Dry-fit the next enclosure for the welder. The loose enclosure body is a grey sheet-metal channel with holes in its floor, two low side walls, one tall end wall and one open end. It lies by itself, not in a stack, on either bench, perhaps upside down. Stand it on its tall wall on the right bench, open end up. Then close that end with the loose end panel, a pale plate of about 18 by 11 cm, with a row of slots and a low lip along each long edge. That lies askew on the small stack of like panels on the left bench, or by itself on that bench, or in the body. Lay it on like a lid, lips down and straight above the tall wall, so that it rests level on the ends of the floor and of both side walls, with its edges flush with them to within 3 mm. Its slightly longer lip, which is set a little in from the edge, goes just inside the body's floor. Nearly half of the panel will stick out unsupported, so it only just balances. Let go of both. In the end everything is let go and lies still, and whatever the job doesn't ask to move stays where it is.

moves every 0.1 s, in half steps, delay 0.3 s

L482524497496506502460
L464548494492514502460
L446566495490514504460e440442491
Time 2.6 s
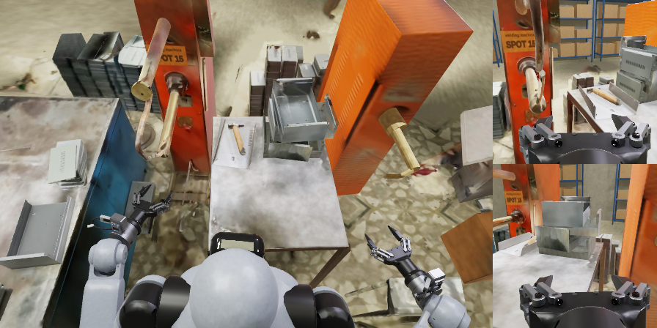C556 R611742347470526592595500531090e579744210 L423741385534526590594498466090e398750232

L438560501488512501475e432440505
L436558505486514501486
L433548511488514503494
L429540517488512501500
L427528523486510501500
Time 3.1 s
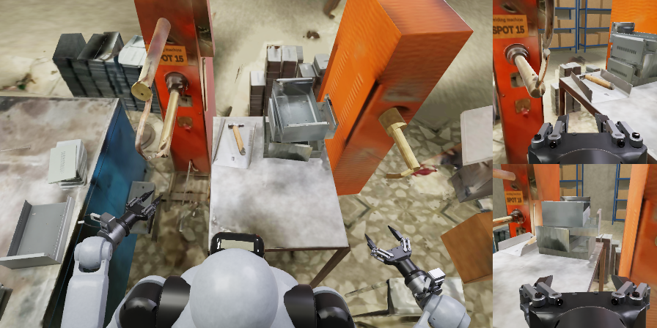C556 R611742347470526592595500531090e579744210 L415751385545532583589496454039e388741233

L423522526486508501500e433446555
L424514530486508501500e435440557
L423516528484508501500
L422510530486506501500
L422504530486504503500
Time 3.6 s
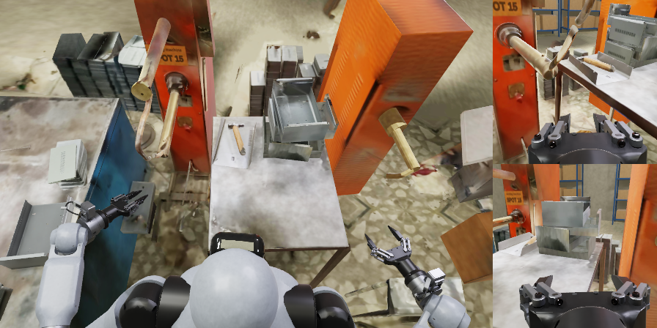C556 R611742347470526592595500531090e579744210 L402758389553540575583492445036e374732242

L422500530484504503500
L422498530482504503500e461428570
L449500520490500502500
L449500516490498504500
L439500513482500503500
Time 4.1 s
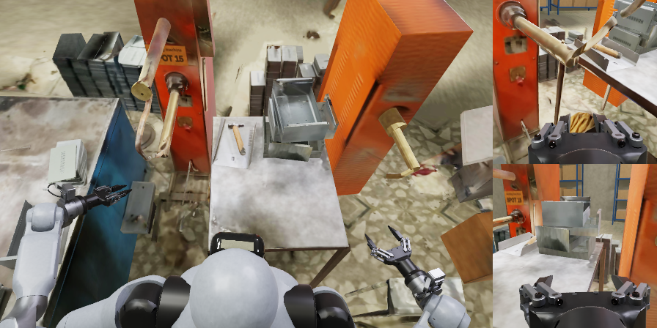C556 R611742347470526592595500531090e579744210 L383760396558552563579485440036e361717260

L423490524480500505500
L449494516490498504500
L446500507488496505500
L436498505480498507500e495432558
L423490514478496509500
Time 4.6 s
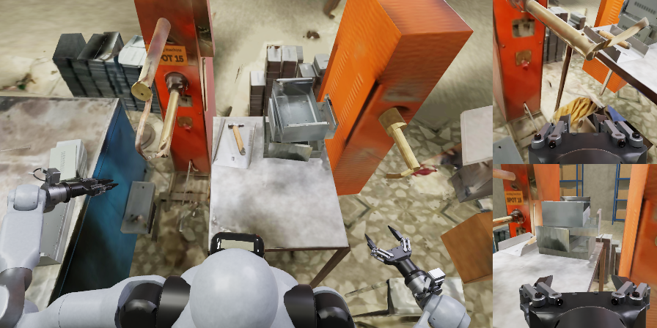C556 R611742347470526592595500531090e579744210 L369758401557561556579479442036e356702274

L422496504475492511500
L416504492471490513500
L434500493480492509500
L435500487477490511500
L427506473471486515500
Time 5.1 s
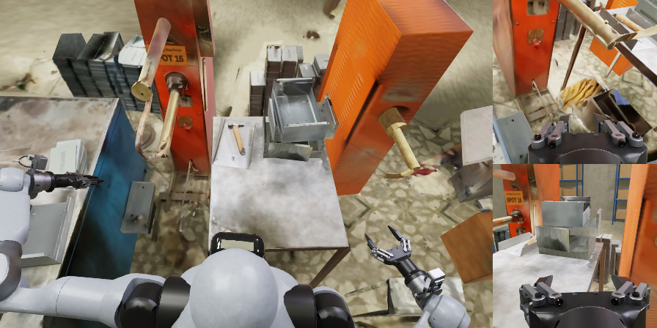C556 R611742347470526592595500531090e579744210 L354757402551573545582474448036e356687288

L451502486481490511500
L457504478481490511500
L448512461473486513500
L444506457471482517500e513462521
L446510451471480519500e511460515
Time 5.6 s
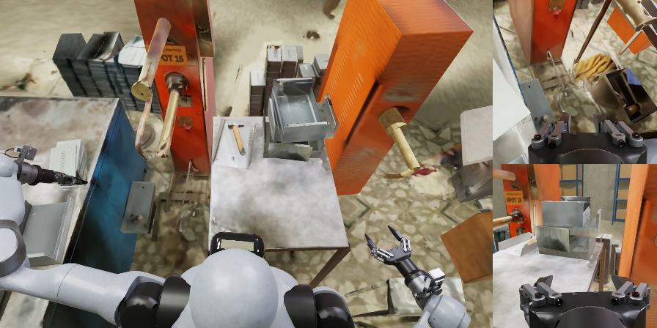C556 R611742347470526592595500531090e579744210 L341756399541584535587474459036e358678298

L451514442473480519500
L459518438473482517500
L467520438475482515500e536418536
L461522428471482519500
L469518440477488515500
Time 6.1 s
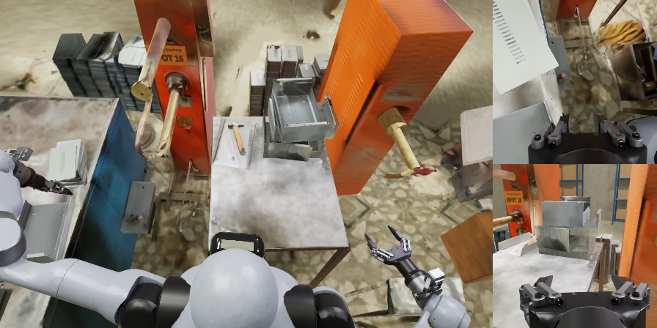C556 R611742347470526592595500531090e579744210 L327760386524596517596480482036e361670302

L480518447481488511500e532460536
L482518449483486511500e540458544
L479520441479488513500
L488516459486494507500
L493512472492494504500
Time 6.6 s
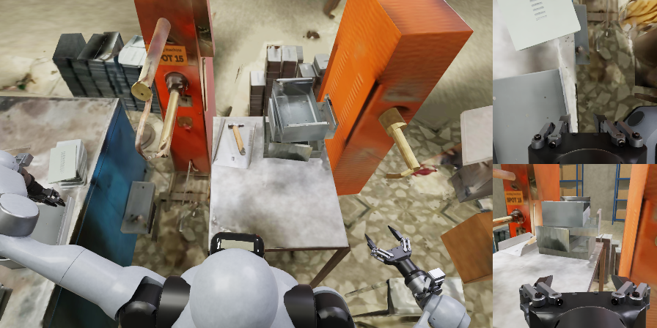C556 R611742347470526592595500531090e579744210 L321764375511599503599489498036e369656310

L493510474492492506500e523488529
L491510470490492506500e526488533
L493508474492496506500
L493510478494496504500
L499508484494496502500e521498529
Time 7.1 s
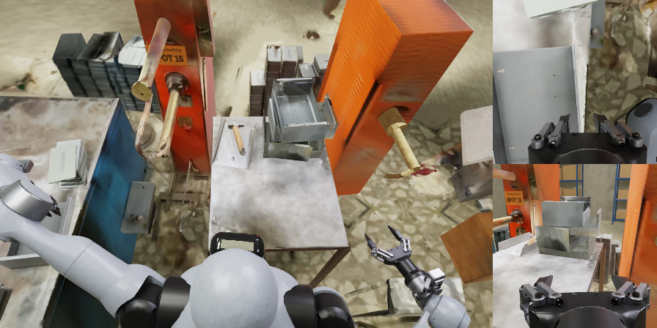C556 R611742347470526592595500531090e579744210 L319767367506600494600495507036e375651317

L497506486496496504500e526496537
L489504477494496506500
L493506478494496504500
L498504490e513504521
L502502498e513502521
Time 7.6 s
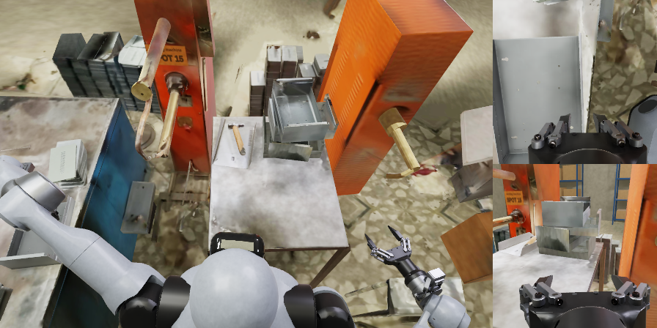C556 R611742347470526592595500531090e579744210 L317768363502600490599499511036e380650323

L498500494
L500502494
hold
hold
hold
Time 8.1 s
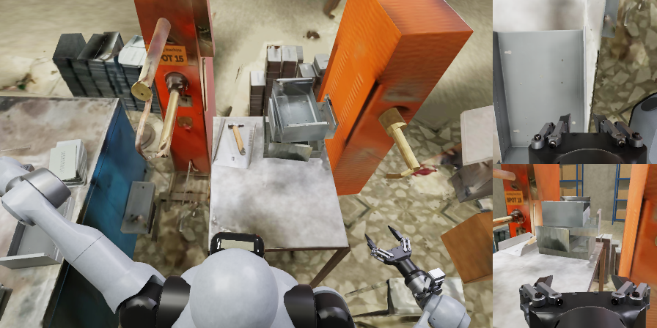C556 R611742347470526592595500531090e579744210 L317768361501599488599500512036e382650325

hold
L504524498492500498500
L510548494486500497500
L508562492484502499500
L508562490486502499500e519562557
L504558490490500500500e520556553
L497554482492500502500
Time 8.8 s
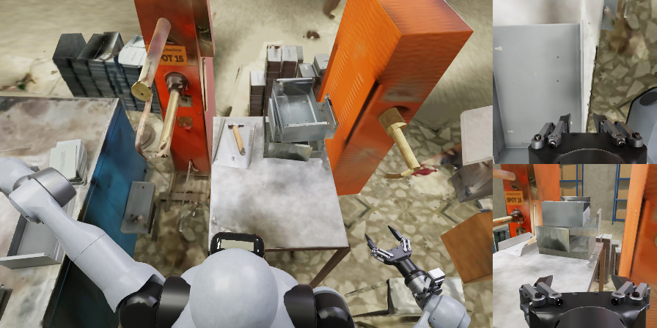C556 R611742347470526592595500531090e579744210 L318773360503599484599499512036e382654329

L497548486
L500542490e509532522
L500522496500500500465e513522521
L494506492496502502465
L498500498498502500476
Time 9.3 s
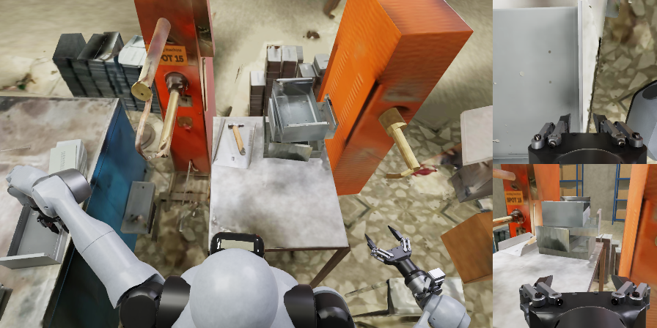C556 R611742347470526592595500531090e579744210 L320788357504597477599499512036e384666337

hold
hold
hold
hold
L500486500
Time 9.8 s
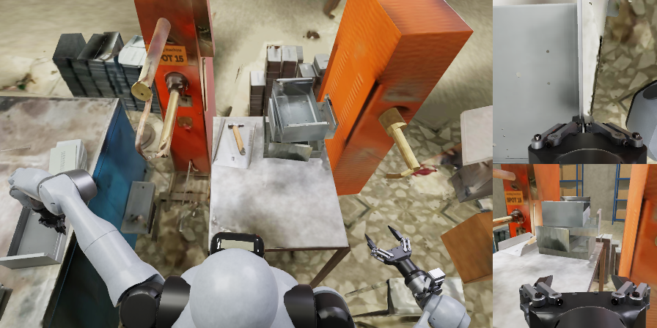C556 R611742347470526592595500531090e579744210 L320790357504597476599499512003e385668340

L502474500
L506458496
L504450494e535462516
L508446492e543462520
L509444486
L503462488
L498484498
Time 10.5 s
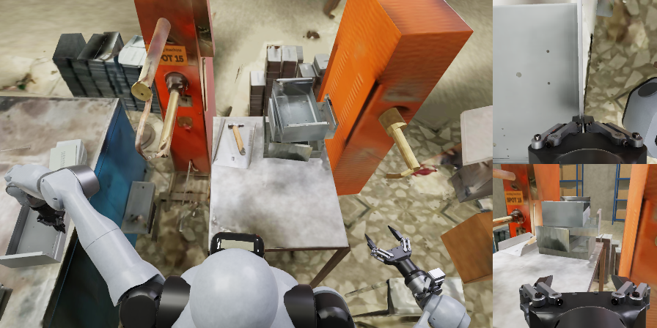C556 R611742347470526592595500531090e579744210 L322783356505597476599498511003e389663341

L496494500
L494494500
L494494500
L494494500
L494496502
L496498500
L498498500
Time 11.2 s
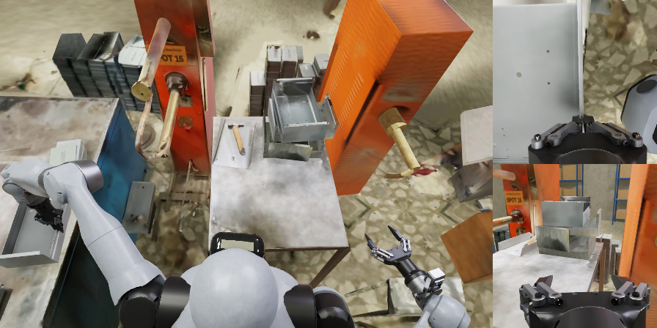C556 R611742347470526592595500531090e579744210 L324778354504597476599498511003e393658342

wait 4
L528492497500504498498
L558486493502508494498
L578482494502510490498
L551490490500506492498e537480514
L549490488500506492498e537484514
L559486485500508492498
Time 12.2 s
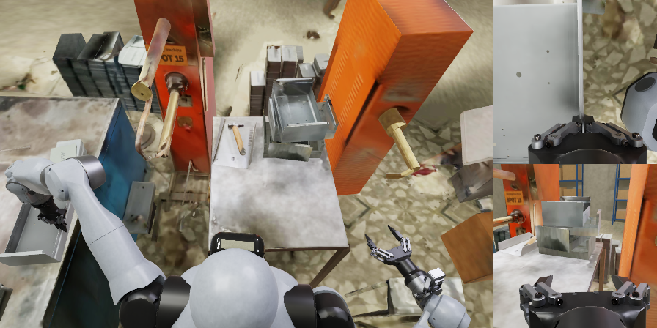C556 R611742347470526592595500531090e579744210 L330775354505597477600497507003e397653342

L575484486500510490498
L548490492500506492498
L550488492502506492498
L562484491504508490498
L578480492505510486498
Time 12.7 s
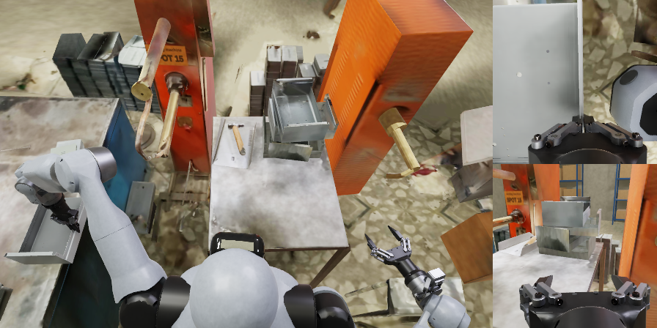C556 R611742347470526592595500531090e579744210 L344771352509597477600490500003e406645343

L550490492502506490498
L553490490502506490498
L564484491505508488498
L580478492507510484498
L554486495504506490498
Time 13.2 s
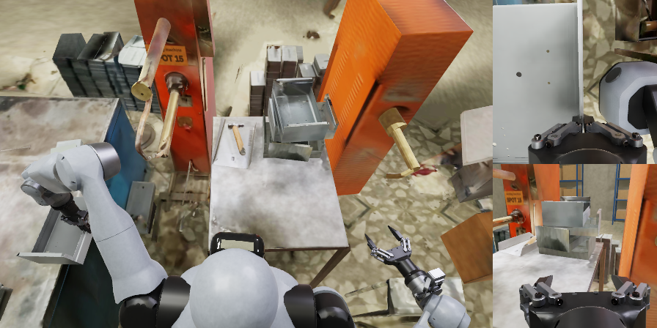C556 R611742347470526592595500531090e579744210 L357768350515596478598483493003e411638340

L554488495505506488498
L564484493507508486498e502466464
L580478492507510482498e502458454
L556486499505506488498
L556486499507506488498
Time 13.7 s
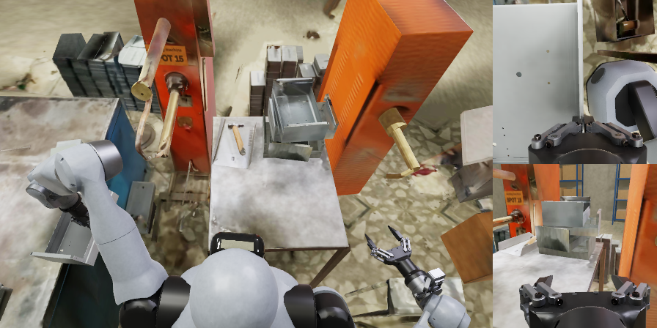C556 R611742347470526592595500531090e579744210 L370764348522596481596475485003e415630335

L566482495509508486498
L580476494511510482498
L556484495507506486498e492478462
L556484495507506486498e486478457
L568482497511510482498
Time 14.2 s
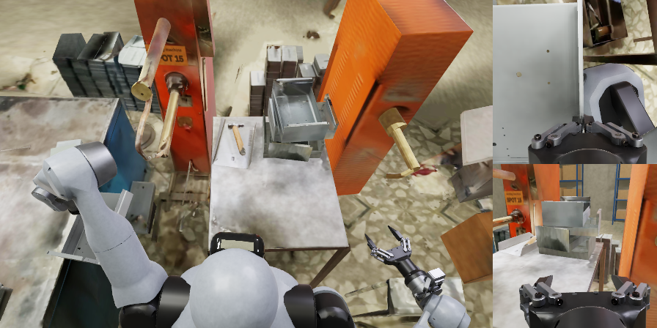C556 R611742347470526592595500531090e579744210 L385759346531594485591467477003e417623327

L584476498513512479498
L556484497507506486498
L556484497509508486498e490484459
L570480497513510483498e482482449
L586474498515512479498
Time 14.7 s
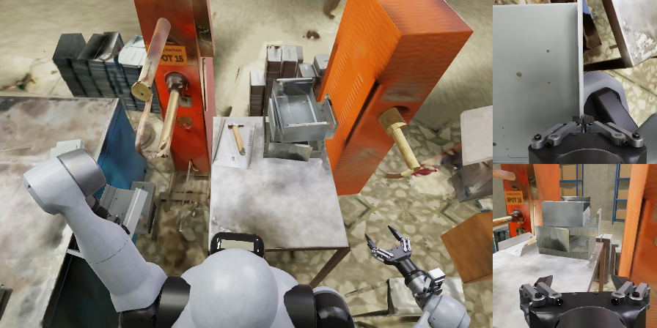C556 R611742347470526592595500531090e579744210 L399754344541591489585458468003e416617317

L556484499509508486498
L556484499509508484498
L570478499513510483498
L584474498515512479498e476492447
L584474498517512477498e470496447
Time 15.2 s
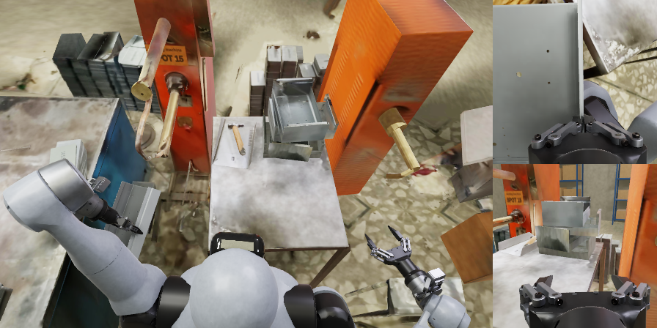C556 R611742347470526592595500531090e579744210 L411750343549587493578453458003e414614307

L586474502519514477498
L580478500517514479498
L580478500517514479498
L582478502517514479498
L574478503517512481498e463510468
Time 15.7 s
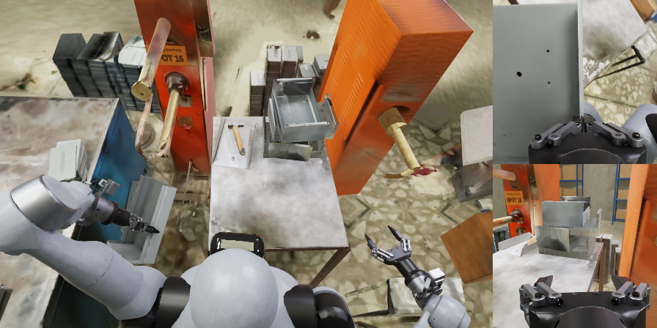C556 R611742347470526592595500531090e579744210 L426746343560580499567449446003e410612298

L574478503517514481498e457516472
L582476506519516479498
L576478506517514481498
L574482505517514481498
L580482510519518479498
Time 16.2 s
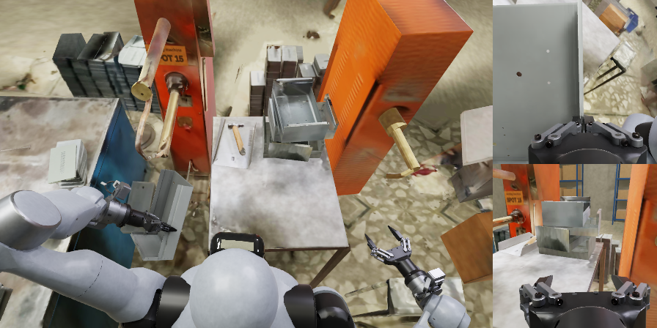C556 R611742347470526592595500531090e579744210 L444741344572570502551450431003e402614291

L572482505517516481498e456530506
L572486505517516481498e453534512
L580484512519518479498
L572484509515516481498
L570488509515518483498
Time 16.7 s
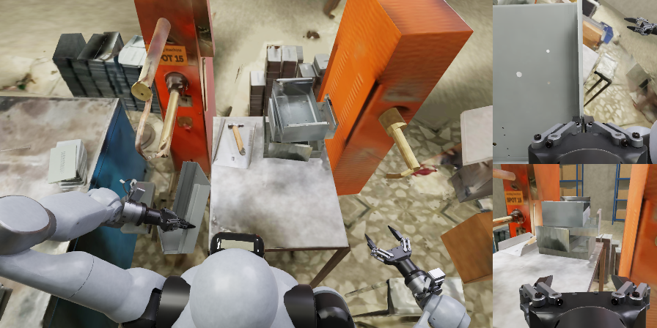C556 R611742347470526592595500531090e579744210 L459739346580559503536455418003e394619293

L575490518519520483498
L569486517517518483498e464548542
L567490519515518483498e468552549
L575492524517520481498
L569490523515518483498
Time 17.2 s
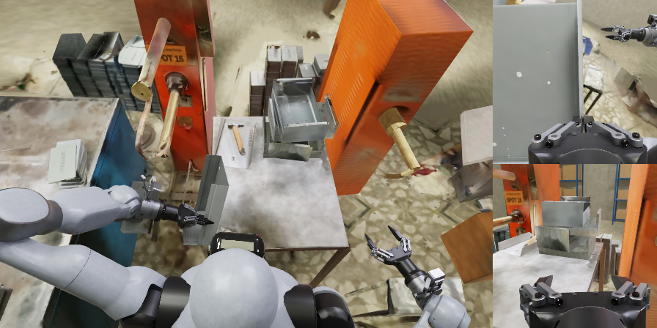C556 R611742347470526592595500531090e579744210 L475739349587549498518464408003e387628302

L567494523513518485498
L571498527515520485498
L571498529515520485498e512550575
L569500531513520485498e514556575
L570500535513520483498
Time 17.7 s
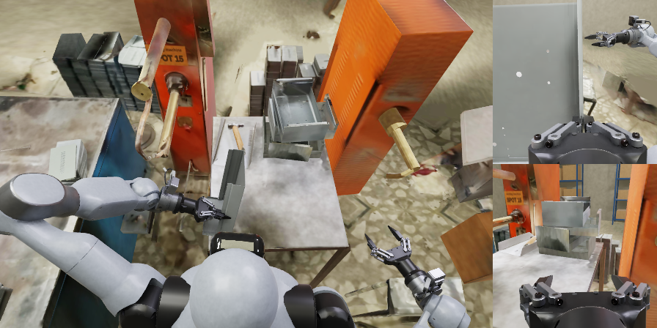C556 R611742347470526592595500531090e579744210 L490740355591541489500474403003e385639318

L572500535513522483498
L570504535511522484498
L568506539511522486498e533568568
L568506543511520486498e529578561
L547494532507512486498
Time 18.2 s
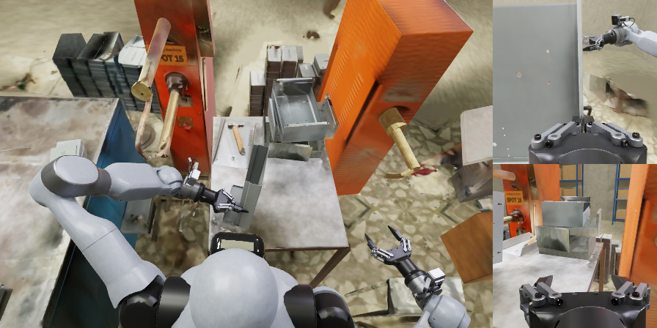C556 R611742347470526592595500531090e579744210 L505744362591534476480485403003e393651337

L547496532505512488498
L554504537505518488498
L568508545507520486498e556580553
L546496534505510488498e521564529
L540498534503508488498
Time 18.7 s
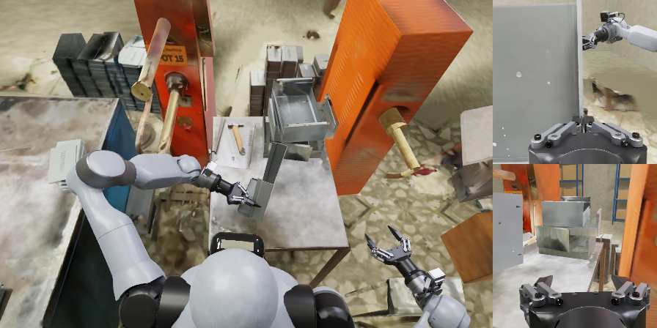C556 R611742347470526592595500531090e579744210 L516750369588531463464491407003e402664350

L541502530503512488498
L547504532505512488498
L537498530502508490498e529556517
L527490523502504490498e510544508
L519492515500502492498
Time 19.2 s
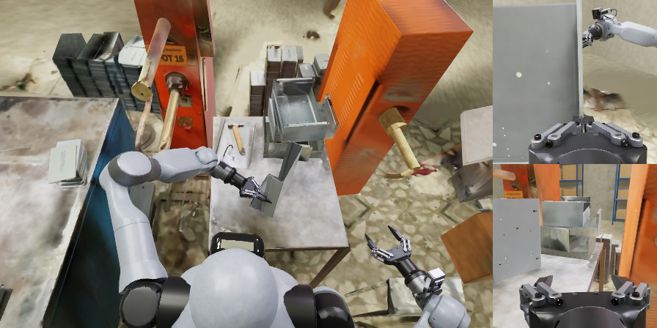C556 R611742347470526592595500531090e579744210 L526755376584528453452496412003e413678359

L516496509500502492498
L516498507500502492498
L514494507500502492498
L516492509500500492498e498530500
L516490509500500492498e496532500
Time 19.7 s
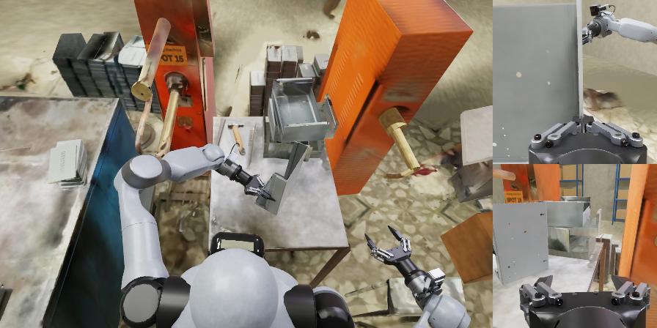C556 R611742347470526592595500531090e579744210 L530759380582527449448497415003e418686362

L514492509500500492498
L510488508500500492498
L508486502500500494498
L508484500
L508482500
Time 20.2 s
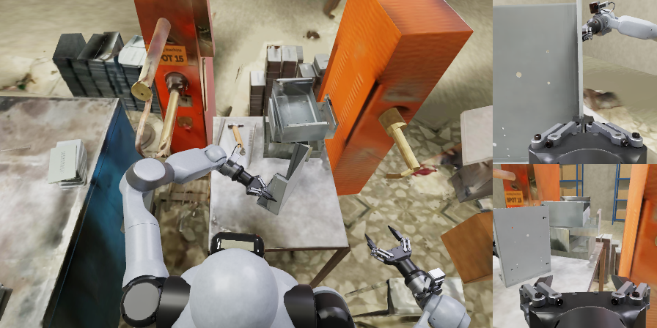C556 R611742347470526592595500531090e579744210 L531762381581526448447498415003e420692362

L508482500
L506482500
L506484500
L504488500
L502494500
L500496500
hold
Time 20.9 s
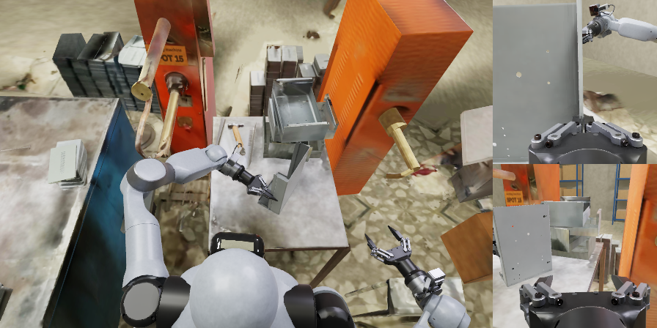C556 R611742347470526592595500531090e579744210 L532761381582525448447499415003e420693362

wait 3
L500506500
L500512500
L500516500
L500520500
L500520500
L500516500500500502533
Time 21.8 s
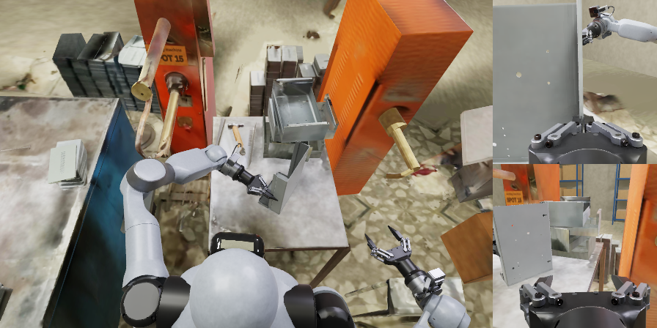C556 R611742347470526592595500531090e579744210 L532761381582524448447500415003e420693362

L500510500500500502533e498514498
L496514498500500504526e496514498
L492520496498500504508
L490524494
L492524494
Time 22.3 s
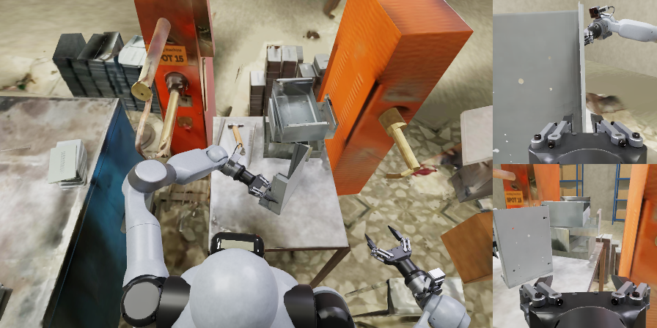C556 R611742347470526592595500531090e579744210 L534761382583523449447502415030e420695362

L496518496
L498510496
L498506498
hold
hold
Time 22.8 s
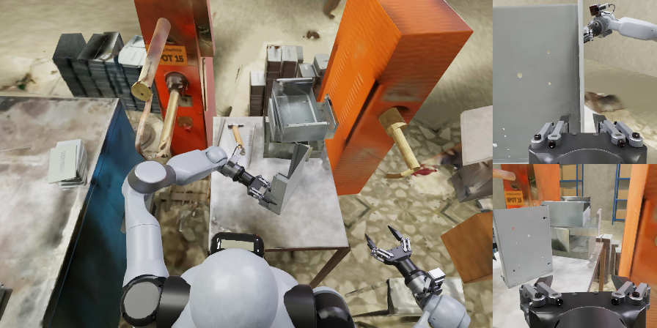C556 R611742347470526592595500531090e579744210 L533763381582524448447500415034e420696362

hold
hold
hold
L473494515500486500516
L449486528500470500516
L451486520500476500511
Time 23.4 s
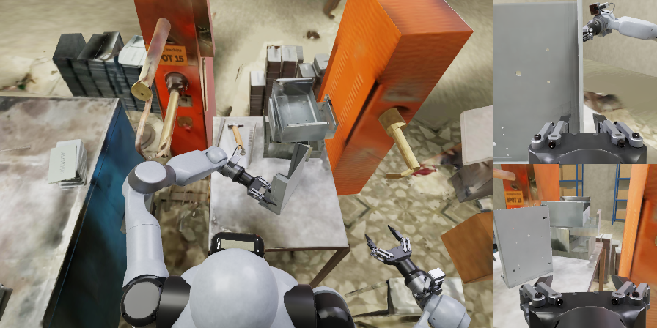C556 R611742347470526592595500531090e579744210 L533763381582524448447500415034e419696362

L454492492498478498500
L447498479498472498500
L449502482498478500500
L460500466498482498500e424500452
L454502460498478498500e413506438
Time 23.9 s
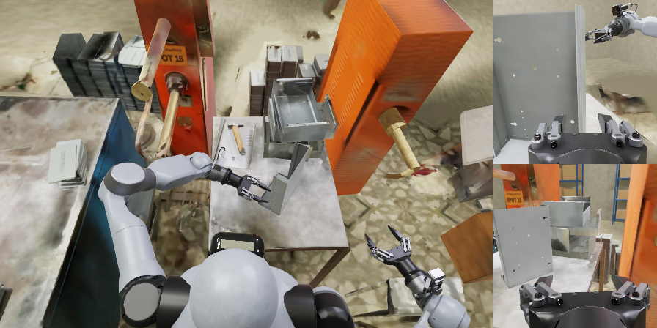C556 R611742347470526592595500531090e579744210 L524762386591524465464500407050e406691357

L446506457496476498500
L452506452496478498500
L448506452498476498500
L444506453498476498500
L446506453496476498500e432508411
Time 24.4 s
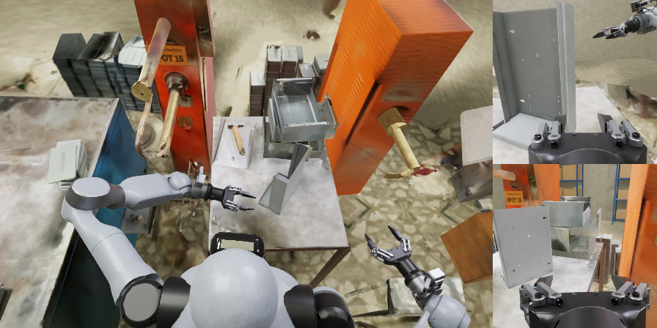C556 R611742347470526592595500531090e579744210 L509765380596524488488499401050e383690341

L446506457496474500500e436510405
L444506457496474500500
L444504457496476500500
L442508459496476500500
L440508461496476502500
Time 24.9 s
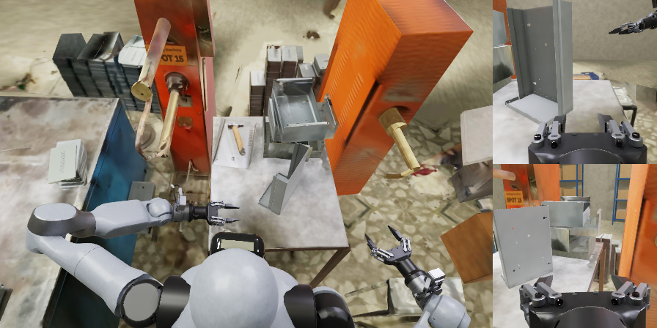C556 R611742347470526592595500531090e579744210 L493769370596525510511498401050e367690320

L465504474496484500500
L463502478498484500500
L449502476500482502500
L433508469496476504500
L461502480496484502500
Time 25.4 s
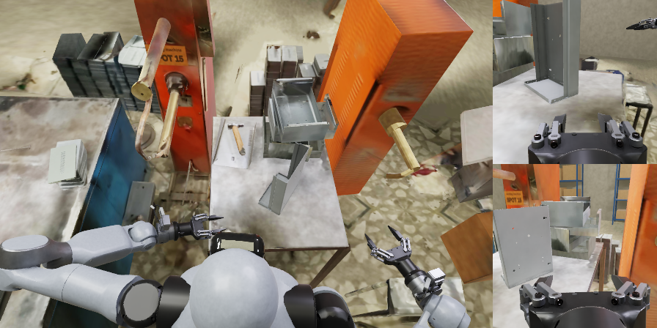C556 R611742347470526592595500531090e579744210 L480772363592527528530496405050e358691298

L461500484498486502500
L445500483498484506500
L431504481496480508500
L458498490500486504500
L456496494500488504500
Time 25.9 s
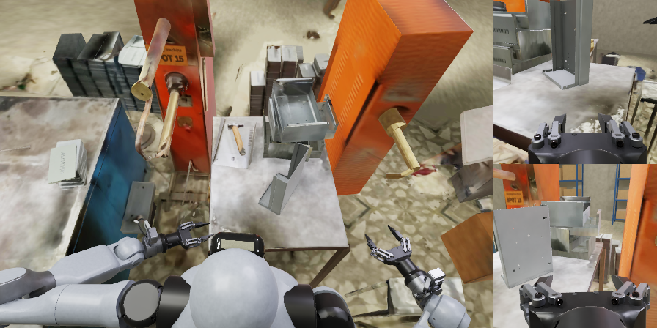C556 R611742347470526592595500531090e579744210 L466774357586532541544495411050e355691276

L442498495500488508500
L426500497500484510500e529506401
L454496498502490506500e521510431
L456490508504492508500
L443492511501494512500
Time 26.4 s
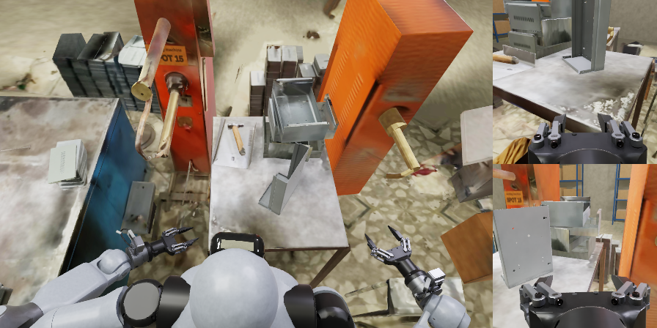C556 R611742347470526592595500531090e579744210 L451776354577538550556496417050e358690255

L427492517503492514500
L449494512504494510500
L451494518503498512500e513512473
L443490523505500514500e511514478
L426484537509498518500
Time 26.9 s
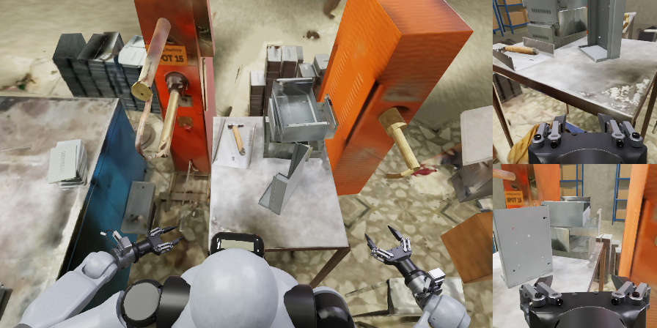C556 R611742347470526592595500531090e579744210 L437775356570545556561503421050e363690241

L451490524505498512500
L453486528507500512500
L444486533509502516500
L432482545513502521500
L457486530509502512500
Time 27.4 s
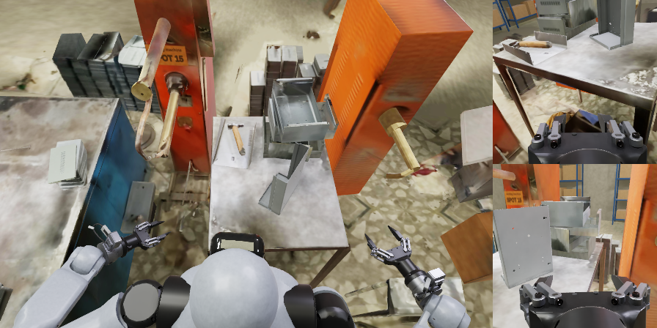C556 R611742347470526592595500531090e579744210 L424774360564551558560513421050e365691238

L458484532509502512500
L448484538511504517500
L438478547515504519500
L456484532511502513500
L457484530511502513490
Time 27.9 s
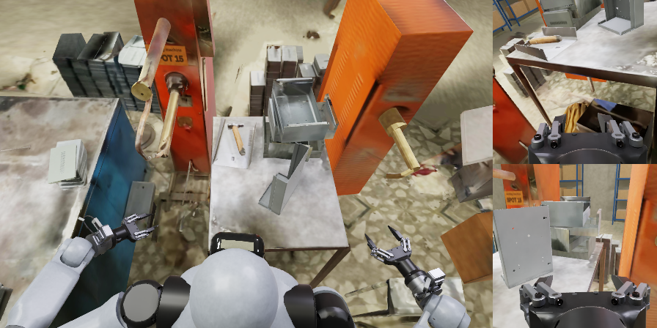C556 R611742347470526592595500531090e579744210 L411772368558555560556527421050e364692239

L448482536515504517490
L436478545517502519493e495518512
L456484532511500513500e498516506
L457484530512500511500
L446484532515502515500
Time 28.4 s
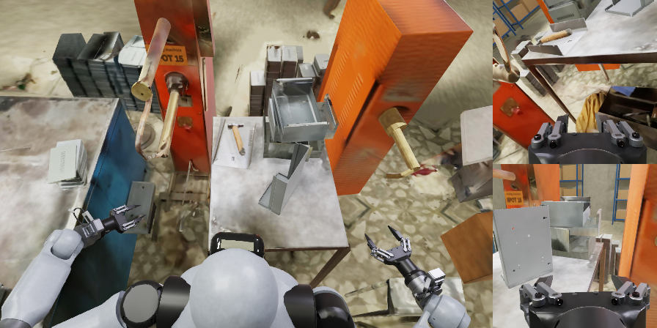C556 R611742347470526592595500531090e579744210 L398768376552556565548543424041e363693242

L432482539517500519500
L455486526511498513500
L455484524514498511500
L443484527515498515500
L428486531517494517500
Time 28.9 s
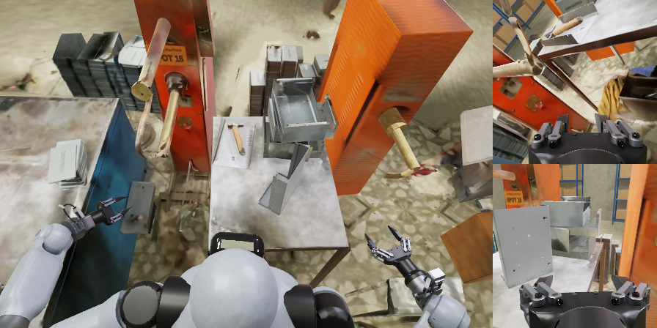C556 R611742347470526592595500531090e579744210 L385766384545555570541557429041e362696244

L455488522512496511500
L453490516510496510500
L441488519515496515500
L427486523517494517500
L453494514510496510500
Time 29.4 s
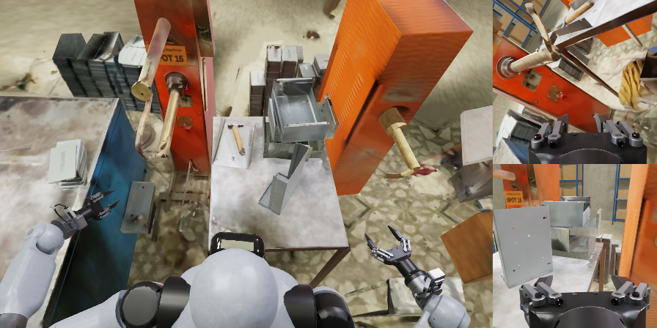C556 R611742347470526592595500531090e579744210 L372763389537551578535569437041e362697245

L453490512512494511500e502516498
L439490513515492513500e504520496
L423490512515488515500
L450494508510492510500
L452492506510492508500
